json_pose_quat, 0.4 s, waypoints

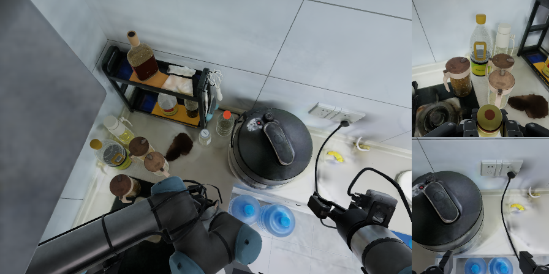R 373 -370 427, 48 -2 -88, -2 -100 1, 87. L 282 37 270, 21 67 -71, 95 -30 0, 30. Camera 268 -62 1020, 30 8 -95, 26 -97 0
{"right": {"position": [0.373, -0.370, 0.427], "rotation": [0.007, 0.969, -0.010, 0.247], "gripper": 0.087}, "left": {"position": [0.282, 0.037, 0.270], "rotation": [0.225, -0.746, -0.546, -0.308], "gripper": 0.030}}

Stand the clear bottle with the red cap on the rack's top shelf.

{"left": {"position": [0.413, 0.085, 0.347], "rotation": [0.206, -0.761, -0.550, -0.277], "gripper": 0.000}}
